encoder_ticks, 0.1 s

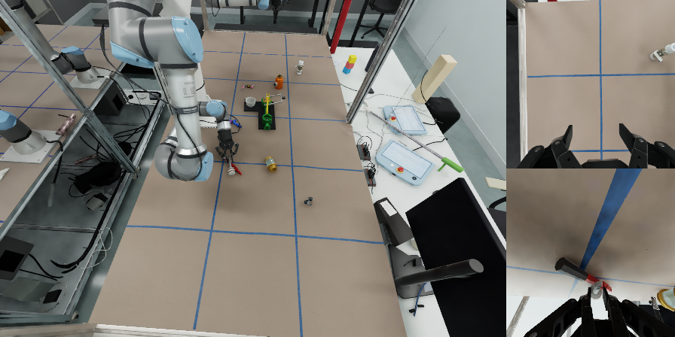R joints 6 -73 110 -135 77 -18, 243 -408 30, 22 -78 -59, 96 27 0, 27. L joints -93 -89 -95 -85 -135 3, 478 843 246, 0 4 -100, -2 -100 -4, 87. Camera 402 -1118 1009, -2 56 -83, 100 6 1
2121,1218,3304,515,2919,1848,27,994,1034,964,1085,516,2082,87

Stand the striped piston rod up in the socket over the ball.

2121,1220,3302,512,2918,1850,0,994,1034,964,1085,516,2082,87
